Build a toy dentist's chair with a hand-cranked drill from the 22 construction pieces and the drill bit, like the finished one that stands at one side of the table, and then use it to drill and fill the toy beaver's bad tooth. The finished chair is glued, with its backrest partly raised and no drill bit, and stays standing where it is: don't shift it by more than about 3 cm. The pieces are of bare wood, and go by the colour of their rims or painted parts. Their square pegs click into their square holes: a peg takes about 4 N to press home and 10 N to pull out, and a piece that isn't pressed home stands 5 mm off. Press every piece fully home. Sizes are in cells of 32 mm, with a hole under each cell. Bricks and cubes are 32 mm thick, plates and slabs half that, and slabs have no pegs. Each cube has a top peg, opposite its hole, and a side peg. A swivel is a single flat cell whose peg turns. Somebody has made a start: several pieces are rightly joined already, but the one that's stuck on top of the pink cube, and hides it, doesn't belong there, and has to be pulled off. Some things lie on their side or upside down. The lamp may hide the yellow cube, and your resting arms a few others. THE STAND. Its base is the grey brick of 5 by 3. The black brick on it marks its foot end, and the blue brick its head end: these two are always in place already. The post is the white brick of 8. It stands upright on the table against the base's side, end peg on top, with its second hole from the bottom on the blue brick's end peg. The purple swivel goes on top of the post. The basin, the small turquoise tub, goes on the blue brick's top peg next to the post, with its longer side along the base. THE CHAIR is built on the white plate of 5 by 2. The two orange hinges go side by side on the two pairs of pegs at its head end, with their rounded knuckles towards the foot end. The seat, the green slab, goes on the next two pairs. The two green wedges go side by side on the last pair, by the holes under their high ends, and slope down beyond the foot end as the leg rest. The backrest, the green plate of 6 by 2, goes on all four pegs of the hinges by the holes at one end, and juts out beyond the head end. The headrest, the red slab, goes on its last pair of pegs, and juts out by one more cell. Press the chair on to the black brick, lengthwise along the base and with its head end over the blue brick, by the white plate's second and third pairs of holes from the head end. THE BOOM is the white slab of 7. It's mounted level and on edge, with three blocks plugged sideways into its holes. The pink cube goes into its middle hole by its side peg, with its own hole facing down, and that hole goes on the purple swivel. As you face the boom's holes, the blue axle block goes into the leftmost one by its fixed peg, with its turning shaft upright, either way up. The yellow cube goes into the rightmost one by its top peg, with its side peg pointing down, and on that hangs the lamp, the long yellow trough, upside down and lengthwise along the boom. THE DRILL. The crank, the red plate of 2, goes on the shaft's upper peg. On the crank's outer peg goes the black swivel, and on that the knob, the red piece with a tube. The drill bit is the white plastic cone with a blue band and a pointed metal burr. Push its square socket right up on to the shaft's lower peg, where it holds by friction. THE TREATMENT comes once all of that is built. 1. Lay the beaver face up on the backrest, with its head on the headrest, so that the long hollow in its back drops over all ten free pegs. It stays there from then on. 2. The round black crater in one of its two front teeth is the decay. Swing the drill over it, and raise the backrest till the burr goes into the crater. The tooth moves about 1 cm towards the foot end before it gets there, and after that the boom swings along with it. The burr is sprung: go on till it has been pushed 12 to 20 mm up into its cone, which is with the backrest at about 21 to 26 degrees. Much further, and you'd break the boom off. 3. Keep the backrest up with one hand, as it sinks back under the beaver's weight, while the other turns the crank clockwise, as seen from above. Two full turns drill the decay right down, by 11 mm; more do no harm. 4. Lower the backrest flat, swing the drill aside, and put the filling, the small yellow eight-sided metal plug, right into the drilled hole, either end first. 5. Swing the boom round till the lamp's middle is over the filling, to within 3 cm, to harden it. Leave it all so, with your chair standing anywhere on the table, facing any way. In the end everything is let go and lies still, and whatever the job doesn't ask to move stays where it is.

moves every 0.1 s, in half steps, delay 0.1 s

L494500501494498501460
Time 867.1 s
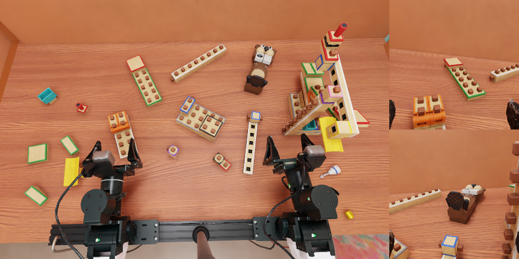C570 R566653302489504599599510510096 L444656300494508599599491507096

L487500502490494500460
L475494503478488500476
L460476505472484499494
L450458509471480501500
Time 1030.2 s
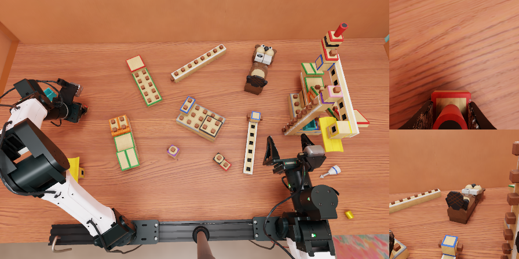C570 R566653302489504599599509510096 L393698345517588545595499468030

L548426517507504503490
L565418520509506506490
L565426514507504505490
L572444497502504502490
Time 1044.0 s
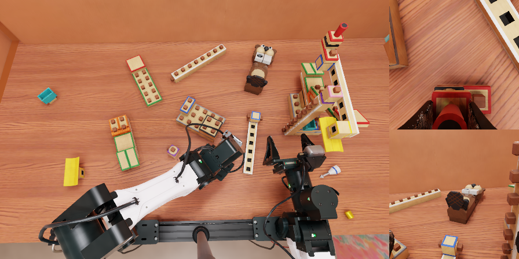C570 R566653302489504599599509510096 L523686295531588536575501434030

hold
L500502502498500500490
L499504504
L499502504
hold
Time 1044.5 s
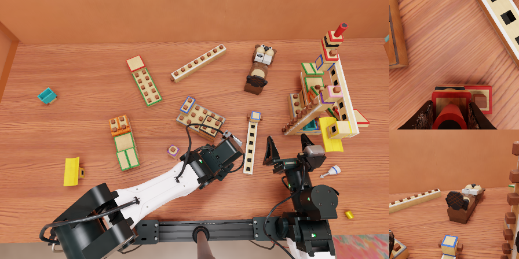C570 R566653302489504599599509510096 L522687295530588536575501434030

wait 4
L500502502496500497490
L499502506496498497490
L499502504496496497490
L498504502494494497490
L499504504498500500490
L501504504502506502490
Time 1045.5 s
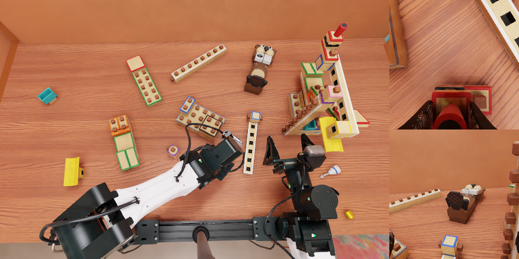C570 R566653302489504599599509510096 L523687295531588535576500435030

L499504506502506502490
L497506506503506505490
L495508503498498502490
L493510503494490499490
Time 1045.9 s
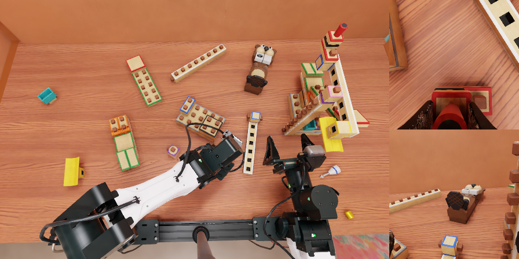C570 R566653302489504599599509510096 L523687295531588536575501433030

L496508501496492499490
L495508503498496500490
L495508503
L496508501
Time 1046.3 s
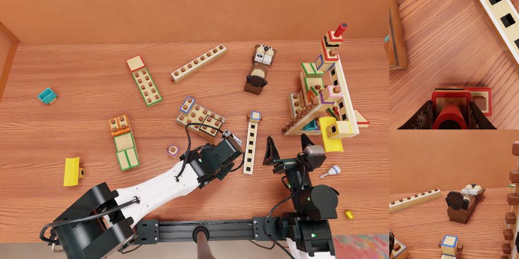C570 R566653302489504599599509510096 L523687295531588536576500435030

L494510501
L494510501
L494508501
L494508501
L494508501
L494508501
L494508501
L494508501
L490510500499500506490
L484512499499500508490
L484512499499500508490
L484512497499500508490
L482512497499498508490
L482514499499496508490
L483516495498502510490
L481518492499508514490
L483518491498508512490
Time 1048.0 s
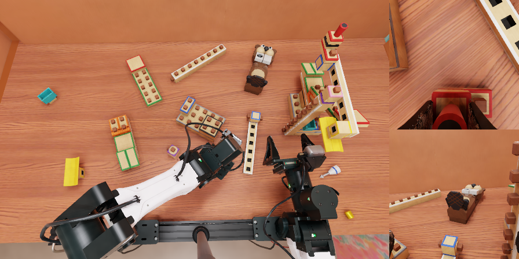C570 R566653302489504599599509510096 L523687296531588536576500435030

L487518492496506509490
L487518493495498505490
L487518495493490503490
L485520493495492505490
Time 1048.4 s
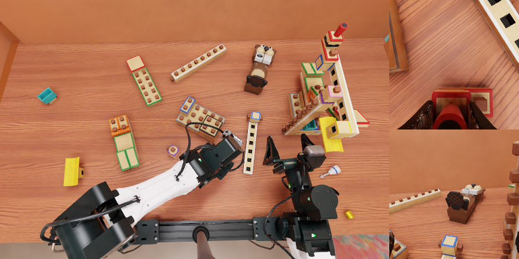C570 R566653302489504599599509510096 L523687296531588536575500434030

L485520491495498507490
L485520491496502509490
L485520491496502509490
L485520491496502509490
L485520491496502509490
L485520491496502509490
L485520491496502509490
L485520491496502509490
L485520491496502509490
L489508492497502507490
L491496494497500506490
L494484497
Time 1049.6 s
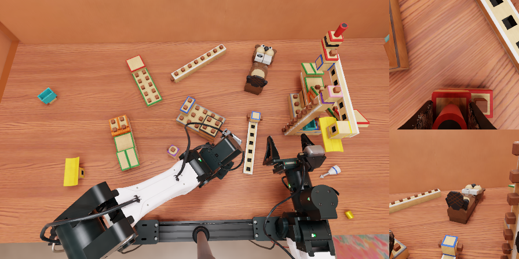C570 R566653302489504599599509510096 L523687296531588536576499435030

L500472498500500502490
L513456507503500494490
L520442512506500489490
L531444498508500487490
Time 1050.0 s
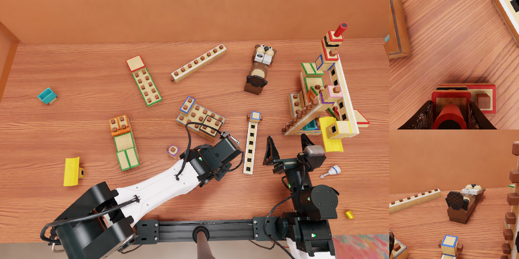C570 R566653302489504599599509510096 L520688294526591532576501435030

L538446483508500487490
L539448475508500487490
L542448471510502488490
L539446479512500488490
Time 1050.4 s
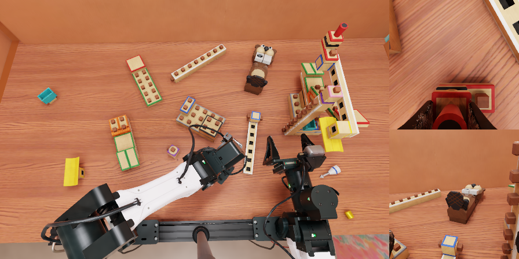C570 R566653302489504599599509510096 L522687291527591531576500435030

L530448489512498488490
L526448493510498488490
L526448493510498488490
L529448489510500488490
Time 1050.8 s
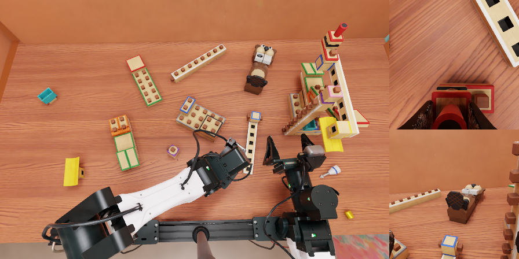C570 R566653302489504599599509510096 L524687288527591532576500435030

L529450487510500488490
L527452485510502490490
L525452488510500490490
L522452494510500490490
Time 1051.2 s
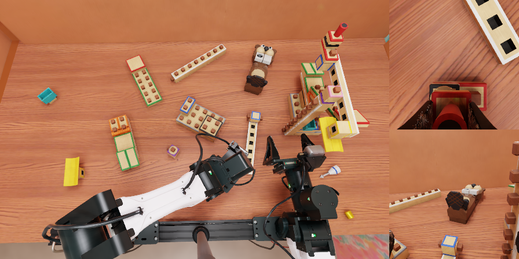C570 R566653302489504599599509510096 L526687285528591532576500435030

L520452500510500490490
L518452501510500490490
L518452501510502490490
L520452502510502490490
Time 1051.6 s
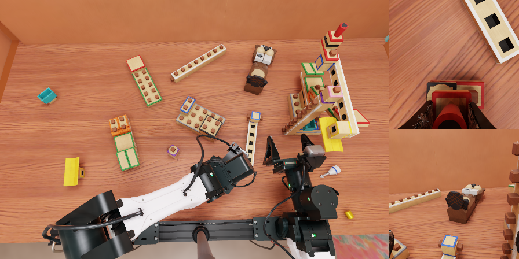C570 R566653302489504599599509510096 L526687285527591533576500435030

L520452502510502490490
L520452502510502490490
L520452502510502490490
L520452502510502490490
L518456503508500489490
L511470504505500493490
L504488501
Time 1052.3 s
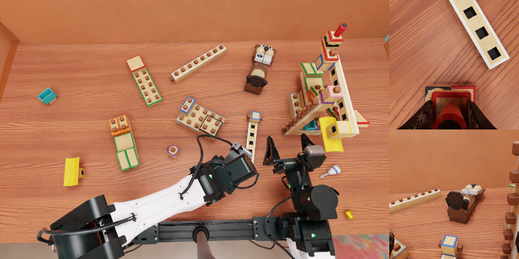C570 R566653302489504599599509510096 L528682285531588536576500435030

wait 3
L492506500
L481512505500498502490
L479514504
L475520503
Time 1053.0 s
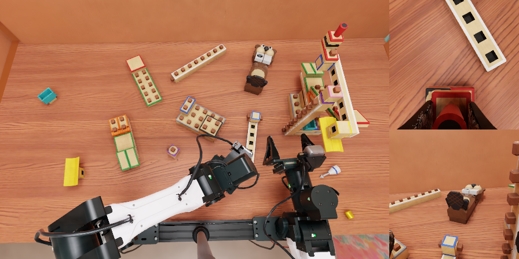C570 R566653302489504599599509510096 L528680285532587536576499435030

L471526505
L464530507
L464528509497500506490
L473530505
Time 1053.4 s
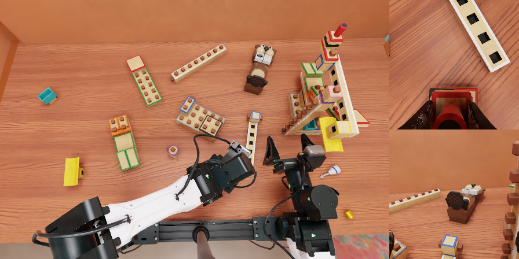C570 R566653302489504599599509510096 L527681286532587537577499436030

L482532501495504503490
L488534498496504501490
L487538495495504503490
L483538493495504505490
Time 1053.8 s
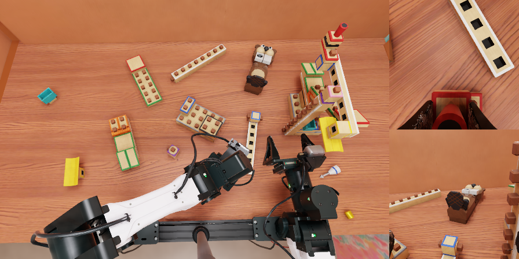C570 R566653302489504599599509510096 L527681288534585539577499436030

L481538492495504507490
L479538492492504509490
L479536492492504509490
L481536492492504509490
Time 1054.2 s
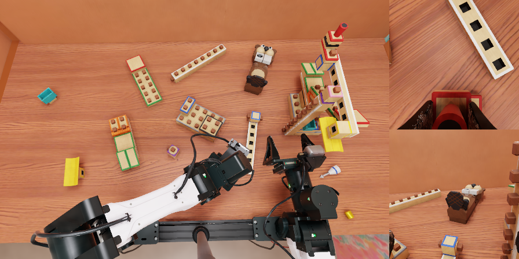C570 R566653302489504599599509510096 L527681288535585539577498436030

L481536492492502509490
L479536492492502509490
L481536492492502509490
L481536492492502509490
L481536492492502509490
L481536492492502509490
L481536492492502509490
L481534492493502507490
L485526493495502505490
L494512497
L500504500
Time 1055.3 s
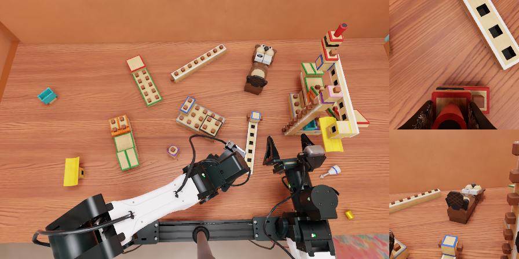C570 R566653302489504599599509510096 L525685287532587537576499435030

L500504500
L500504500
L500504500
L500504500
L500504500
L498504500
L498504500
hold
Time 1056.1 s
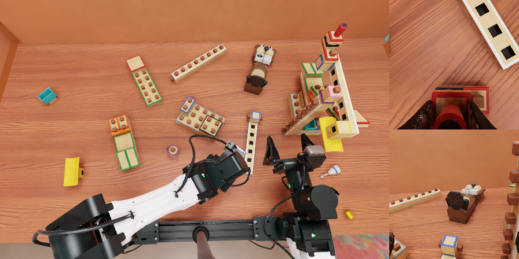C570 R566653302489504599599509510096 L525685287532587537576499435030

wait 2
L498508502
L498512502
L498510500
L498504500
